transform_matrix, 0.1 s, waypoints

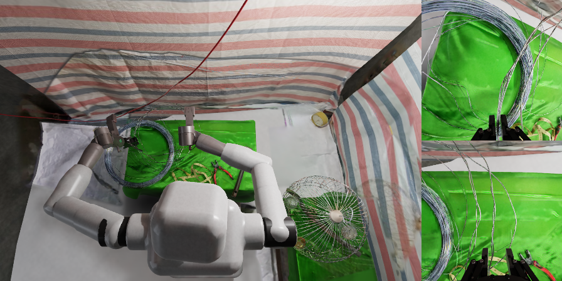R 449 50 225, 31 -2 -95, -1 -100 2, 26. L 431 363 168, 23 -29 -93, 35 -87 36, 8. Camera 24 -44 1420, 32 0 -95, 0 -100 0
right matrix: 0.949 -0.007 0.314 0.449 0.000 -1.000 -0.022 0.050 0.314 0.021 -0.949 0.225; gripper: 0.026
left matrix: 0.908 0.348 0.233 0.431 0.407 -0.865 -0.293 0.363 0.099 0.361 -0.927 0.168; gripper: 0.008

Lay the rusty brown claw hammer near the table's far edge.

right matrix: 0.948 -0.013 0.317 0.432 0.000 -0.999 -0.044 -0.053 0.317 0.041 -0.947 0.220; gripper: 0.044
left matrix: 0.908 0.348 0.231 0.430 0.407 -0.864 -0.296 0.363 0.097 0.363 -0.927 0.169; gripper: 0.000
